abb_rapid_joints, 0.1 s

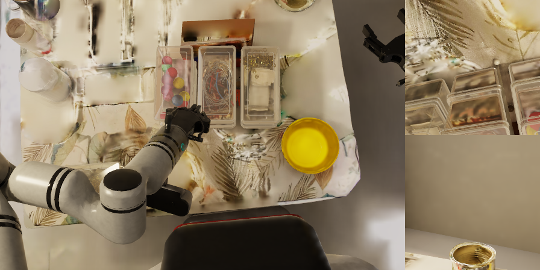R joints -10 120 -56 -105 -103 -61 118, 419 -321 212, 92 27 -29, 29 -96 1, 64. L joints -57 -90 145 129 152 88 -86, 323 46 144, 53 -25 -81, 38 92 -4, 4. Camera 147 -17 866, 17 7 -98, -10 -99 -9
T_ROB_R: MoveAbsJ [-10.1,120.2,-56.4,-104.6,-103.1,-61.2,118.3], vmax, fine, tool0;
T_ROB_R: g_MoveTo 64.2;
T_ROB_L: MoveAbsJ [-57.1,-90.4,145.0,129.2,152.5,88.0,-85.8], vmax, fine, tool0;
T_ROB_L: g_MoveTo 4.4;

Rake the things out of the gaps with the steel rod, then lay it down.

T_ROB_L: MoveAbsJ [-56.9,-91.7,146.2,131.6,154.0,90.7,-87.5], vmax, fine, tool0;
T_ROB_L: g_MoveTo 0.0;
